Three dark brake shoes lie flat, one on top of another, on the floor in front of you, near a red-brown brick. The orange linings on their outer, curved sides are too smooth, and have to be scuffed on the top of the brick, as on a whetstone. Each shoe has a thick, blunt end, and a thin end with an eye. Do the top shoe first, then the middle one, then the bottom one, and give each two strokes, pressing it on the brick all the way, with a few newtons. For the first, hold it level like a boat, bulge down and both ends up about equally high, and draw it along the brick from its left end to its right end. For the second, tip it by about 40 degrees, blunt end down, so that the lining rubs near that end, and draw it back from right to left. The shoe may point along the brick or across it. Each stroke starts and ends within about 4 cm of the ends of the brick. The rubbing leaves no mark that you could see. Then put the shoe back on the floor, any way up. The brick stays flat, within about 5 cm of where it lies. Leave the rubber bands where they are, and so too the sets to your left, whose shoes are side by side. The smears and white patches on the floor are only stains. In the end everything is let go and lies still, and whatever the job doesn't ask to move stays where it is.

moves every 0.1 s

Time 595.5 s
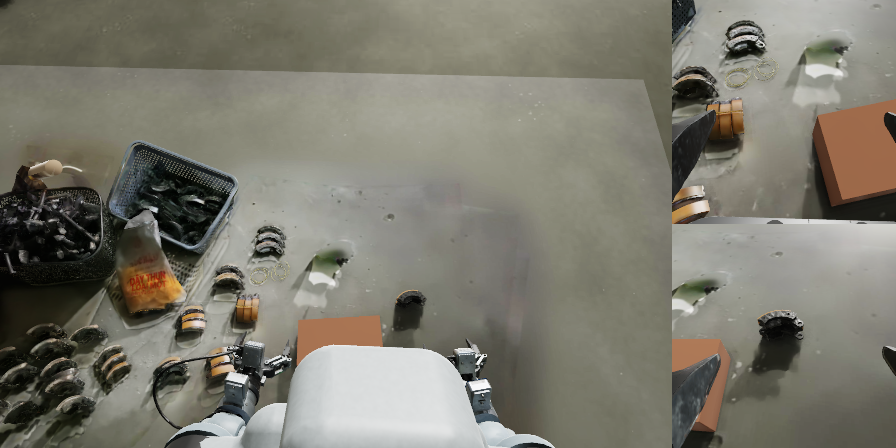C562 R561804333490557581599500512102e586729186 L460802335515558580598498482101e426729191

R499502502500497499500
R498503504499494497500
R497506510498487494500
R495508514498481492500
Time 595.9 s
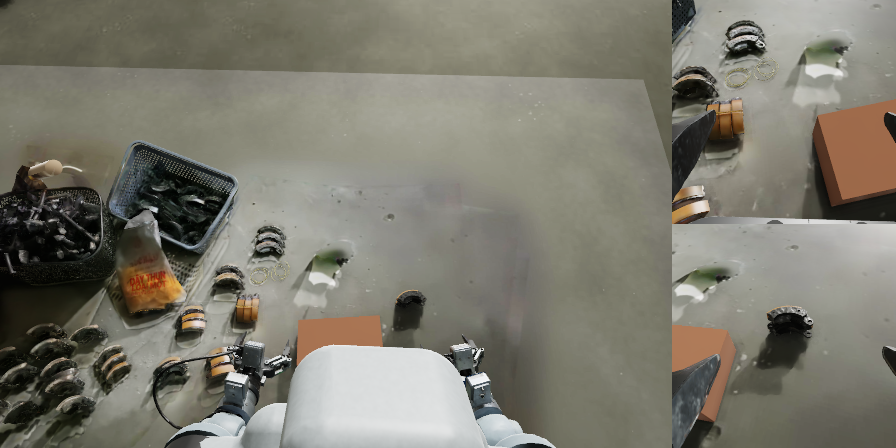C562 R559805335481560578597496526102e594731192 L460802335515558580598498482101e426729191

R495512520498474488500
R493514523498470486500
R492515526498467485500
R491517526497465485500
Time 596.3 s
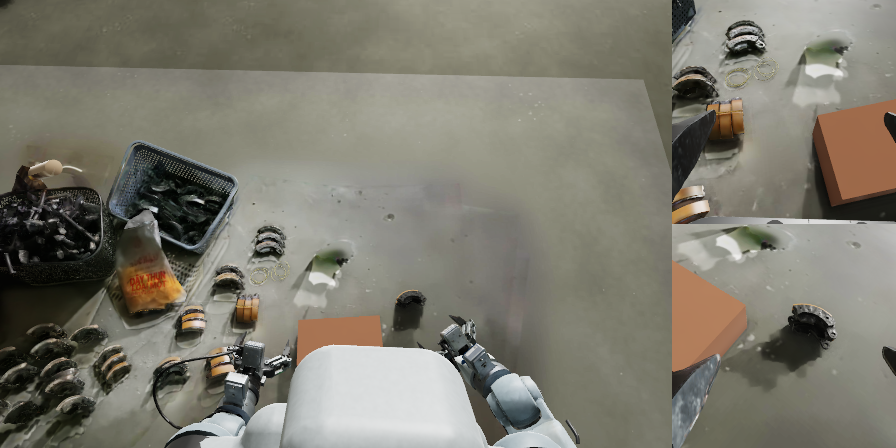C562 R554812342462569562574482565102e615733214 L460802335515558580598498482101e426729191

R493517528496465484500
R493516529497466484500
R492515529497466485500
R492517528497465485500
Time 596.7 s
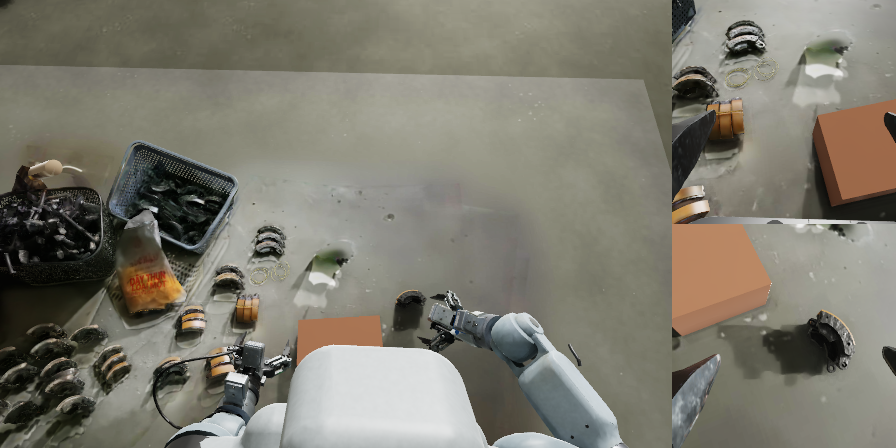C562 R551819350453581535528476593102e626735245 L460802335515558580598498482101e426729191

R493516531497466485500
R492516531497466485500
R491515530497466485500
R493516530497466484500
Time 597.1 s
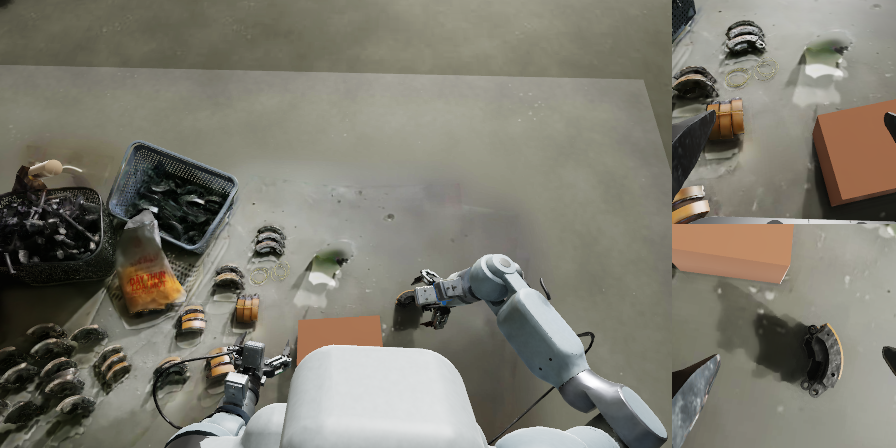C562 R548826359461592507474482595102e619738276 L460802335515558580598498482101e426729191

R493515529497467485500
R493515528497468486500
R496513524497474487500e463485559
R497511520497479489500e468482549
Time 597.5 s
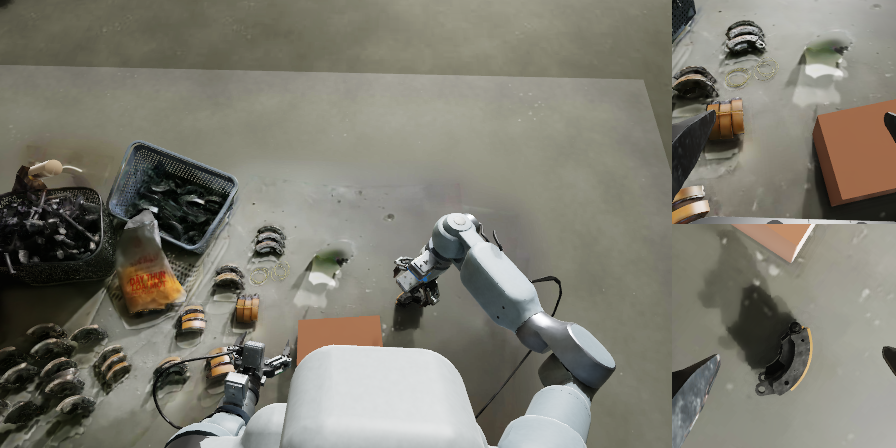C562 R545832368478597489435494576102e605736301 L460802335515558580598498482101e426729191

R502508513498485492500
R502506509499490495500
R504503504500496497500
R502501502e499494506
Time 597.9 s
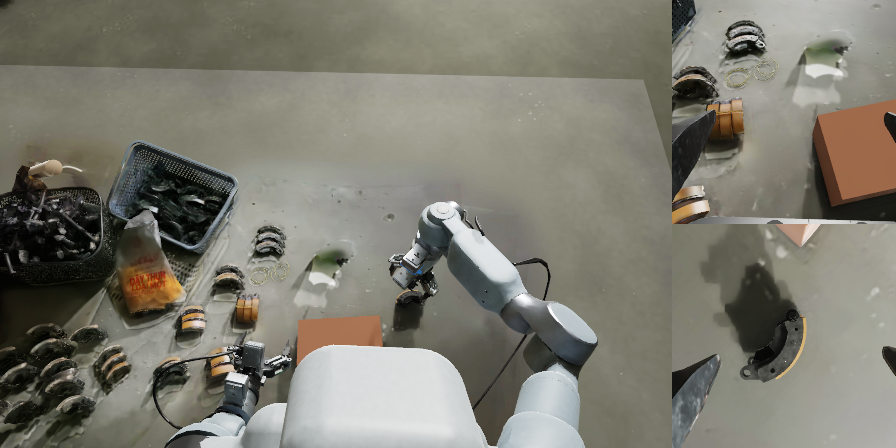C562 R546833370486598486426499567102e599733309 L460802335515558580598498482101e426729191

Re501495504
hold
hold
hold
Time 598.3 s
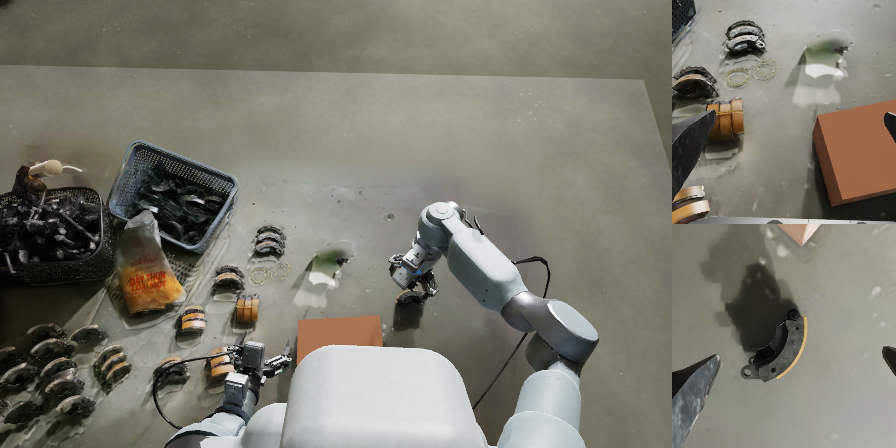C562 R546833370486598486426499567102e599732309 L460802335515558580598498482101e426729191

R501502500500500500460
R500504500500500500460
R500510497500500500460
R499514495499500500475e499496504 Le489498503
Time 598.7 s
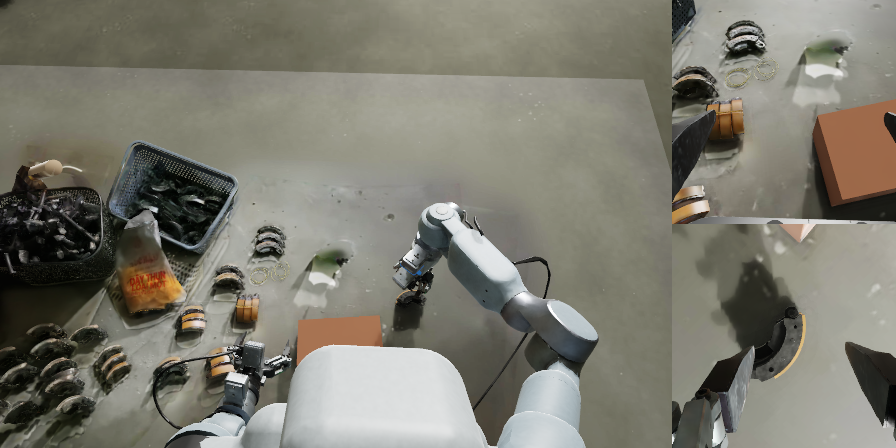C562 R546835370485598486426498567058e599732309 L460802335515558580598498483101e426729191

R499518492499500500487e498497504 Le488498504
R501519495500500499495
R500518496
R499519494
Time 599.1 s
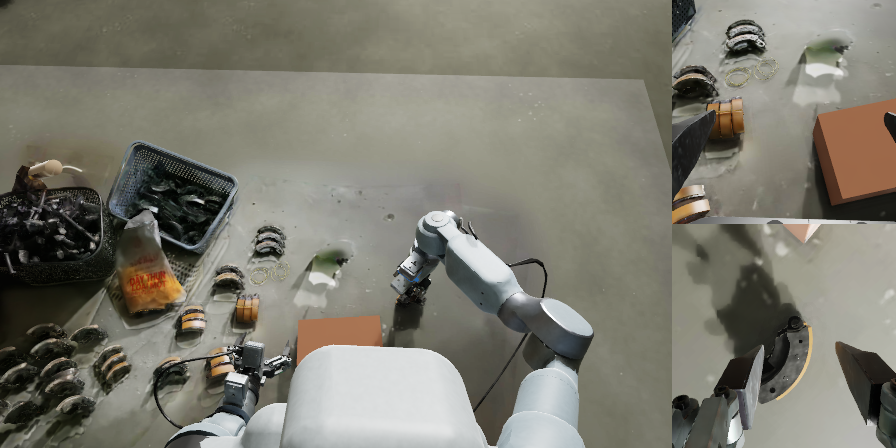C562 R545842369485598487426498568049e598732310 L460802335515558580598498482101e423728192

R500517495
R500516496
R500511497 Le493499502
R500508497e497498504 Le492499503
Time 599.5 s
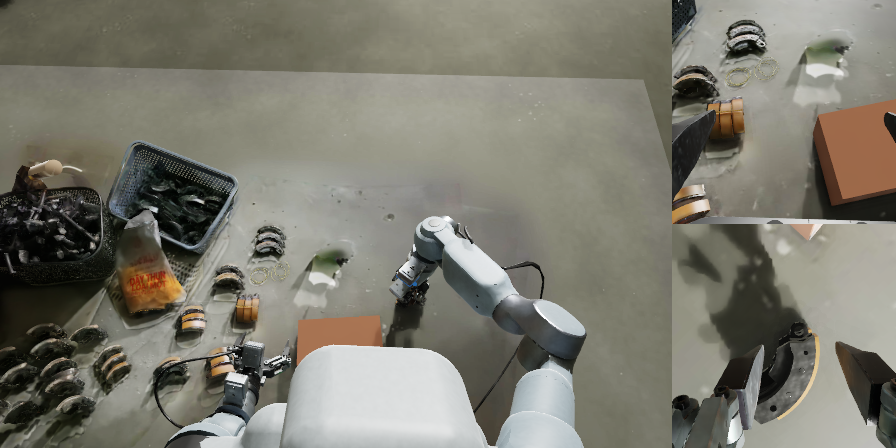C562 R545847368485598486426499568049e596734310 L460802335515558580598498483101e422728192

R500505498500500499460e499497504
R501502500500500499460
R500500500500500500462
R499500500500500500473
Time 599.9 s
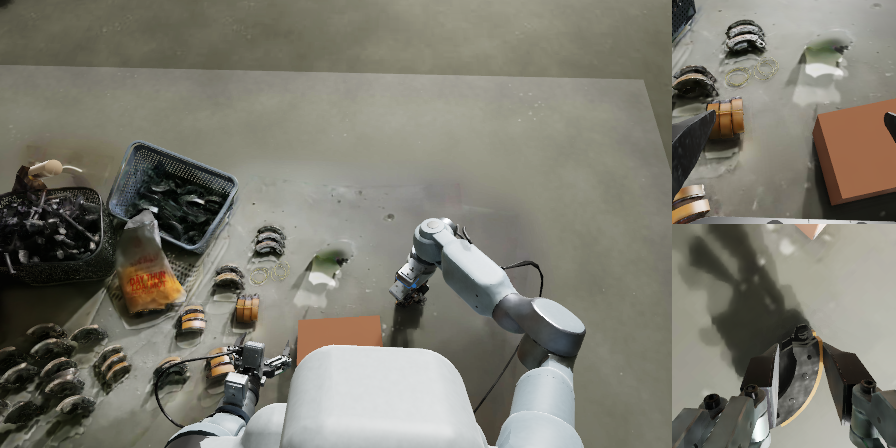C562 R545848368486598486426499568029e596733311 L460802335515558580598498482101e421728192

R499500500500500500473
R500500500500500500473
R499495500 L505499502499500498460
R499490500 L511499504498500495460
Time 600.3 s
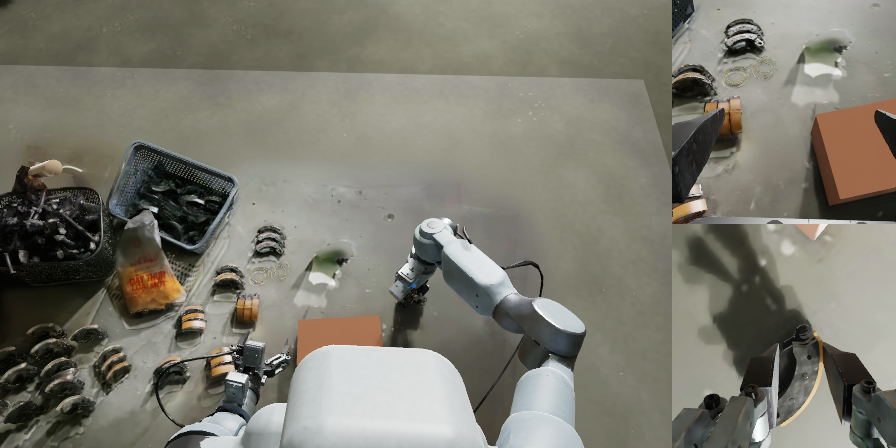C562 R545847367487598486427500568029e596733311 L461802335516558580598496483082e422729193

R495481500498503503490 L523497510496501490460
R490474500497507505490 L532495513495502486470
R481471501493515509490 L542491519494502482482
R473472498490521513490 L547492521492502479491
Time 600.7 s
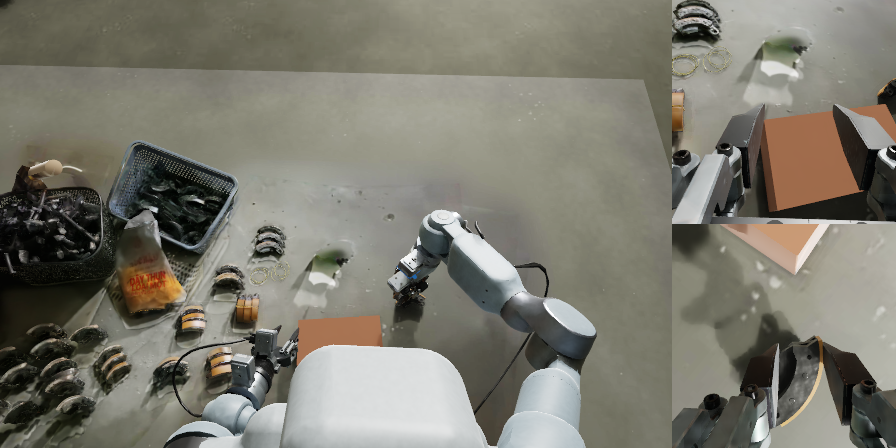C562 R539837366475595481438499578029e599732309 L476800339531561573595473482044e424736199

R469475498487527516490 L545491521493501480500e502527529
R470478494485529517490e509504490 L537493519494501484500e495522529
R469479495485530517490e512506485 L526498511496502490500
R471480495485530516490 L516498508498501493500
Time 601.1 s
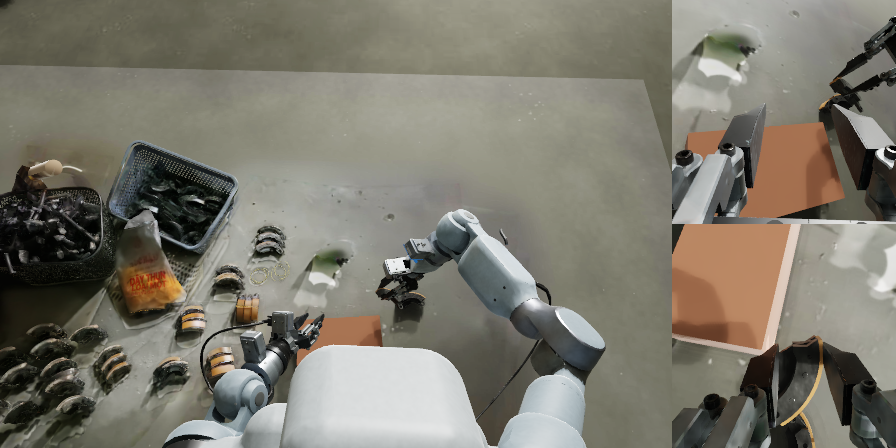C562 R525827365444581481475506597029e602734304 L489797345544559568587453484043e425745208

R467479493485530518490 L508501503498500496500e486502511
R466478493485530518490 L503500501e479498510
R467478493485529518490 L501502499
R465477492486529518490 L502501499
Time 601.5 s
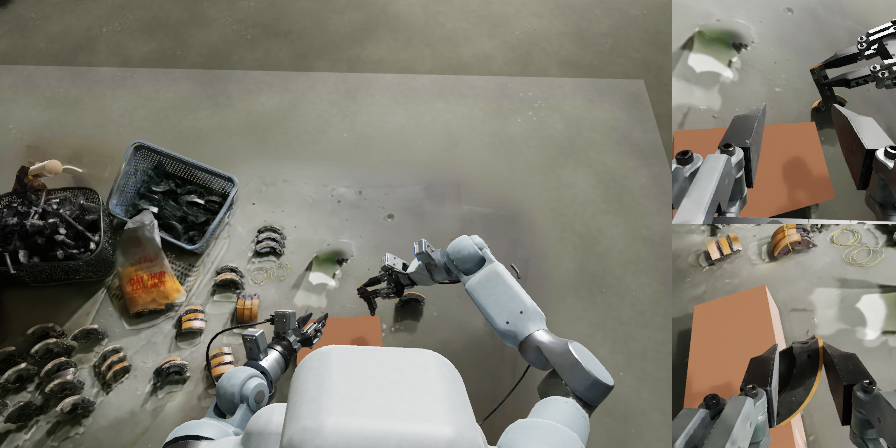C562 R511818364421561496515525596029e605743290 L491797345546559567586451484043e420744211

R465477492485530518490 Le487497506
R465476490485529518490 Le483496507
R468477491487527517490
R469477491488525517490
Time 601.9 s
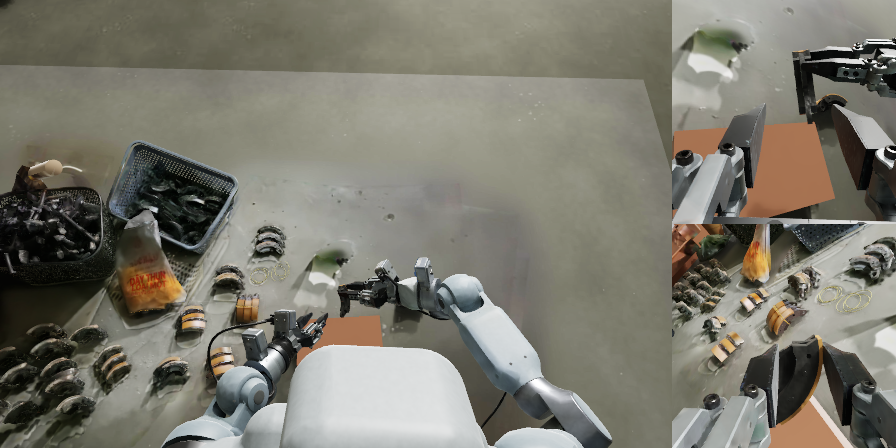C562 R498809364412542522542549576029e604752270 L491797345546559567586451484043e416743213

R478482493491518512490
R486488495494511508490 Le486496507
R494492500498505504490 Le486496507
R497495500
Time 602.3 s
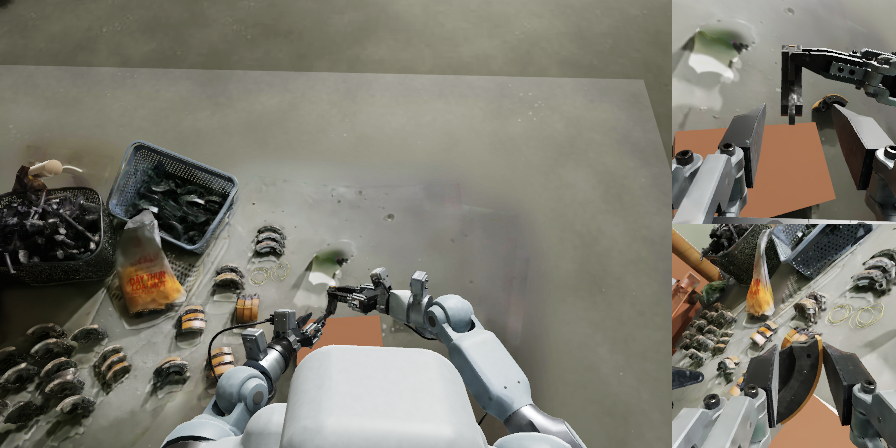C562 R493806362412536531547558566029e599756260 L490797346546559567586451485043e413743215

R500497501
R500497501
R499497501
R499497501
R500497501
R500497501
R499497501
R499497501
R499497501
R499497501
R499497501
R500498500
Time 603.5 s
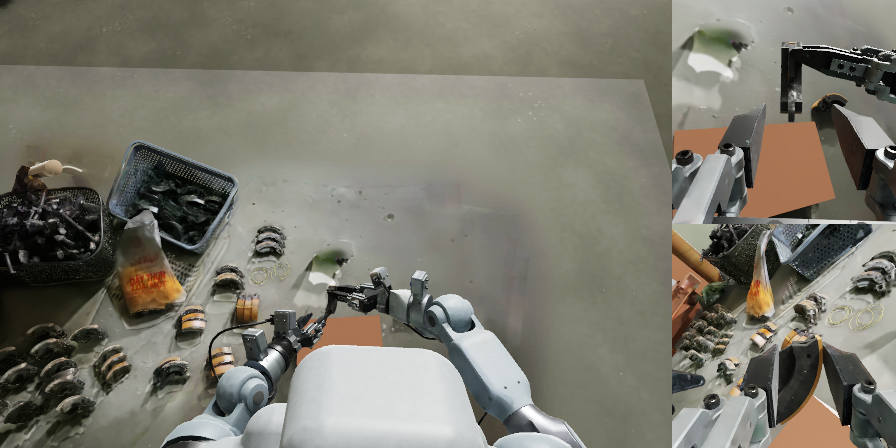C562 R493806363412535531547558566029e599756260 L490797345546559567586451485043e413743215

hold
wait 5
L501503503
L503506507
L506511513
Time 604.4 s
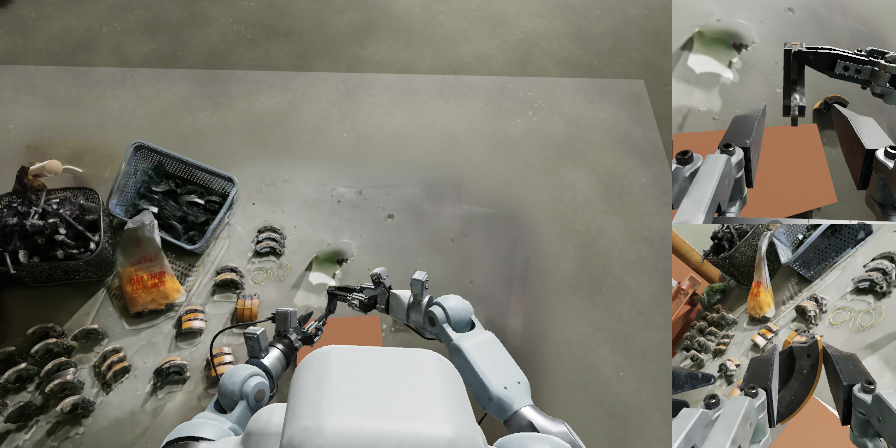C562 R493805363412535531547559566029e599756260 L491799347546559567586451485043e414744217

L509516518e501513521
L510517519501500499500e501513523
L510517518
L509516516
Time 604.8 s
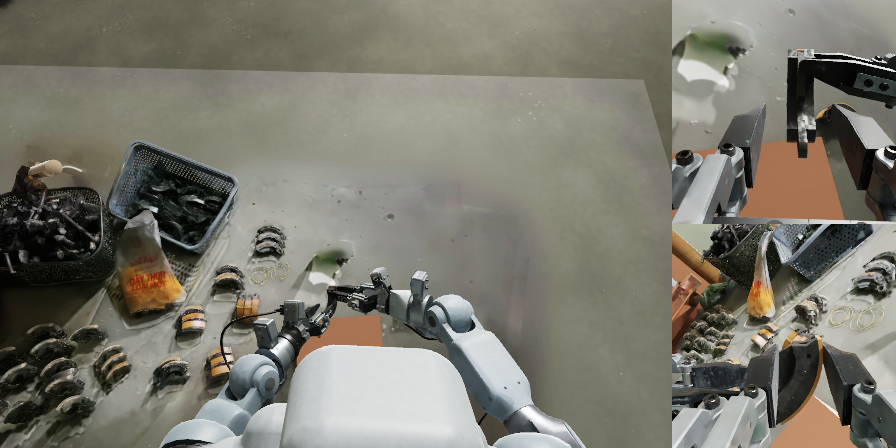C562 R493805363412535531547559566029e599756260 L495805354546558567585450484043e416749224

L510512515
L507508511
L506506508
L503504504e497502508
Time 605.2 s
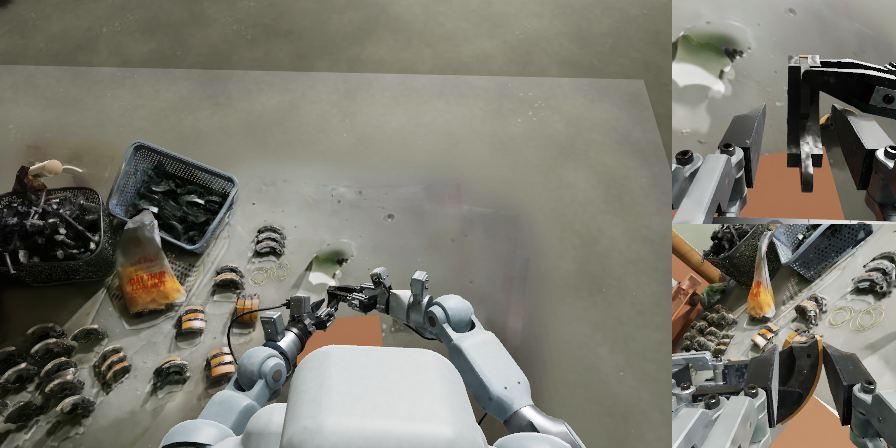C562 R493805363412535531547559566029e599756260 L498809358546558567585450484043e418752228

L502502502e494500506
L500501501500500501460
L500500500500500500460
L500500500500500500469
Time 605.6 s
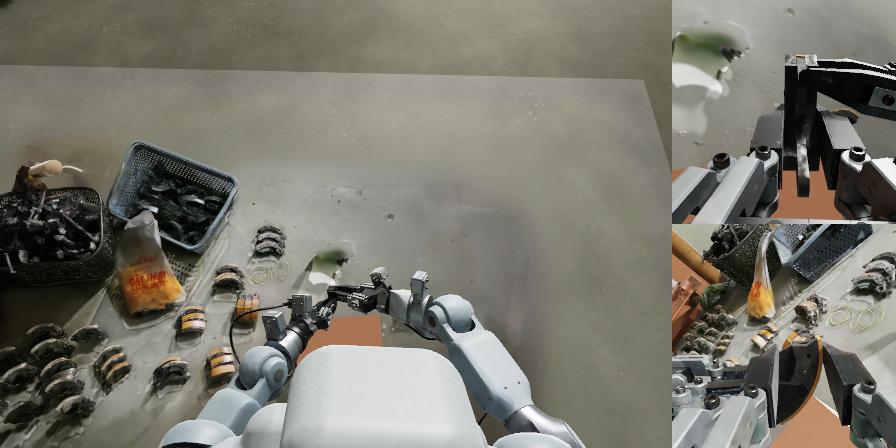C562 R493805363412535531547559566029e599756260 L498809359546558567585450484019e417752230

L499500500500500500482
L499500500500500500482
L499500500500500500482
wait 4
R500500500500500500519
R500500500500500500519
R500500500500500500516
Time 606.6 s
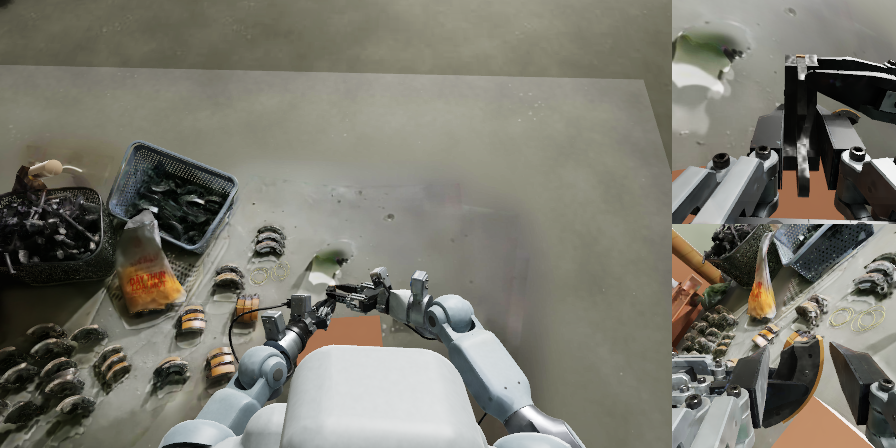C562 R493805363412535531547559566043e599756260 L498809359546558567585450484019e417752230

R500501500500500500505
hold
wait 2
R505499499
R509497498
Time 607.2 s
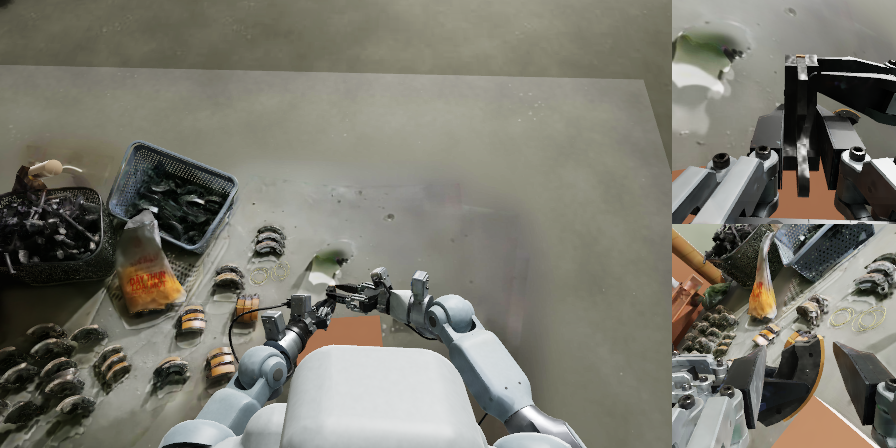C562 R494805362411535531546559567046e600756260 L498809359546558567585450484019e417752230

R518497494501499498500
R524497490503497497500
R527504485508490493500 L498503497501506503490
R527511482511484489500e530480514 L496506494502511505490
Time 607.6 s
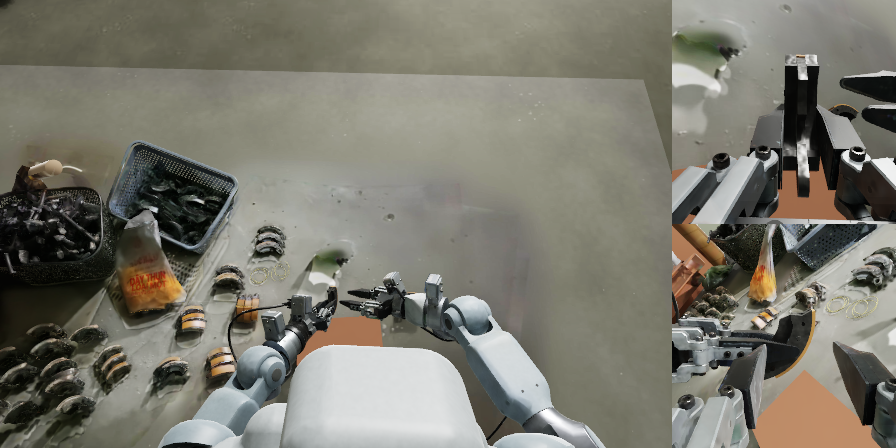C562 R503805357411539525543550575046e608751259 L498809358549558565585452479019e414751232

R524519480515479485500e527478523 L490512490504520509490
R522525479518476482500 L489516487505527511490e449475533
R521526478518475481500 L483520485505531513490e448471541
R521525479518475482500 L483520485506533514490
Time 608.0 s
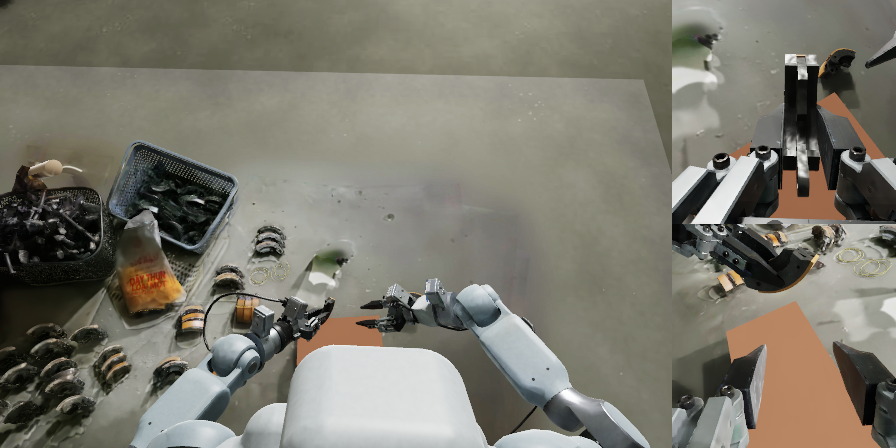C562 R512816347418557508523520595046e617744267 L494815351563562548575467443019e397742244

R518522481516477484500 L483521485507534514490
R515519482514479485500 L483521485507534514490
R511513487510485490500 L482521485506533514490
R506507491507490494500 L482519486506533514490
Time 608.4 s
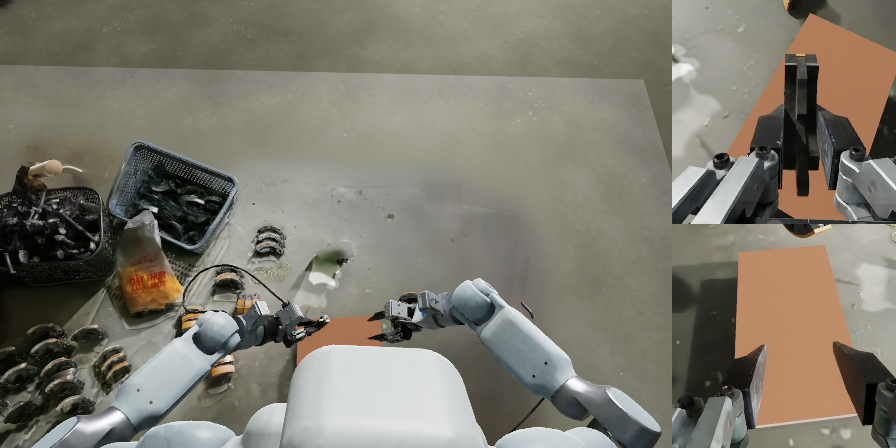C562 R518823340429571499500502600046e620739272 L487824343567571521542487410019e388734260

R503504496504495497500 L484520488506531513490
L485521489506529512490
L488523491504521509490
L492524495502514506490
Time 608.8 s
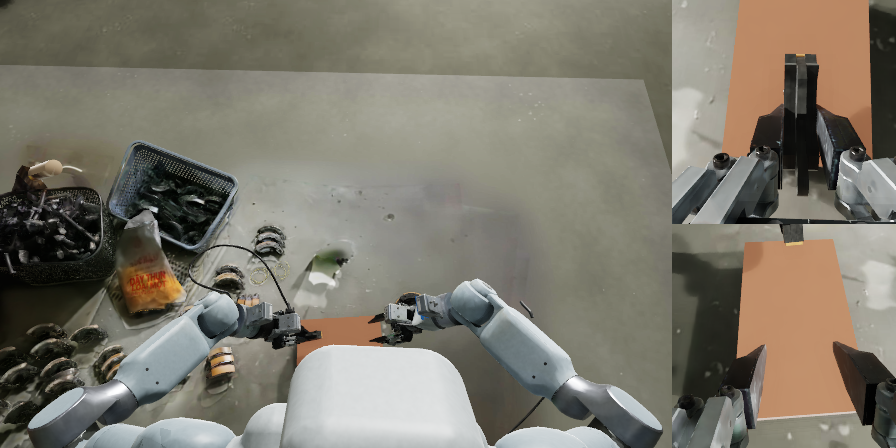C562 R518824339430572498497500600046e620739272 L481832338561579504508498400019e388732271

L497522497501507503490
L498519501
L498513501
L498508501
